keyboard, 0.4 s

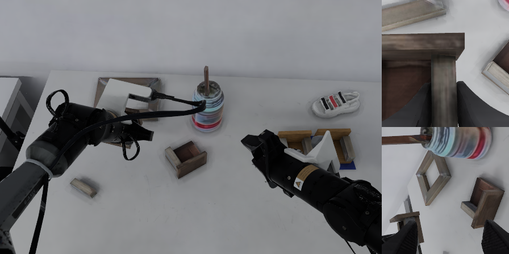R 119 554 320, -46 52 72, 44 84 -33, 47. L -136 616 407, 15 85 50, 96 -2 -27, 16. Camera 762, 0 83 56, 100 0 0

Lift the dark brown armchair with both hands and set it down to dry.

R> a9 r22 s57 k8 q14 x1 L> a41 f41 w28 k1 q8 x16
